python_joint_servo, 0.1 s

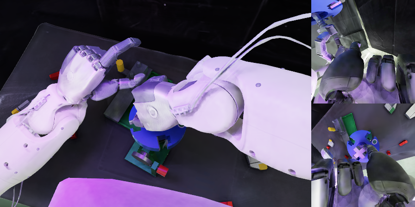R joints 137 -17 -43 103 -125 -16 23, 401 47 253, 46 7 -88, 19 -98 2, 42, tips -48 -68 201, -45 -119 202, -21 -75 99, -2 -79 92, 15 -87 82. L joints 18 -42 66 104 -128 -39 14, 469 115 330, 64 -76 -12, 39 18 90, 68, tips -56 59 200, -56 140 201, -20 75 102, 0 77 96, 19 83 84. Camera 187 3 796, 38 9 -92, 24 -97 0
right.servo_j([2.390, -0.296, -0.746, 1.795, -2.182, -0.274, 0.394])
right.gripper.move(0.042)
right.move_thumb(-0.048, -0.068, 0.201)
right.move_index(-0.045, -0.119, 0.202)
right.move_middle(-0.021, -0.075, 0.099)
right.move_ring(-0.002, -0.079, 0.092)
right.move_little(0.015, -0.087, 0.082)
left.servo_j([0.314, -0.732, 1.149, 1.817, -2.239, -0.675, 0.243])
left.gripper.move(0.068)
left.move_thumb(-0.056, 0.059, 0.200)
left.move_index(-0.056, 0.140, 0.201)
left.move_middle(-0.020, 0.075, 0.102)
left.move_ring(0.000, 0.077, 0.096)
left.move_little(0.019, 0.083, 0.084)

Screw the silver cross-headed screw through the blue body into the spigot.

right.servo_j([2.403, -0.278, -0.772, 1.796, -2.171, -0.293, 0.374])
right.gripper.move(0.000)
left.gripper.move(0.070)
left.move_thumb(-0.056, 0.060, 0.200)
left.move_index(-0.055, 0.139, 0.201)
left.move_ring(0.000, 0.077, 0.095)
